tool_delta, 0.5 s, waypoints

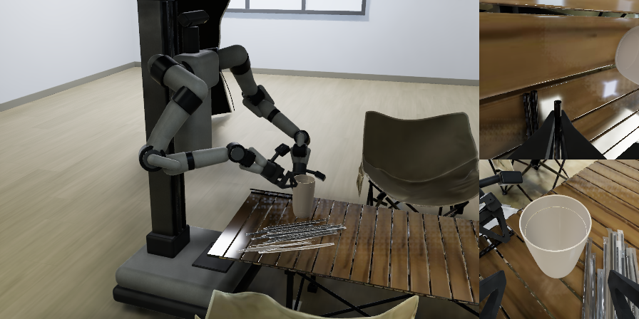R 177 712 1732, 74 55 40, 46 1 -89, 89. L 235 853 1901, -11 83 -54, -24 -55 -80, 4. Base. Camera 875, 0 34 94, 100 0 0

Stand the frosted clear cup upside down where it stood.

R519491508499498500500 L499502508500500500515 B500500500
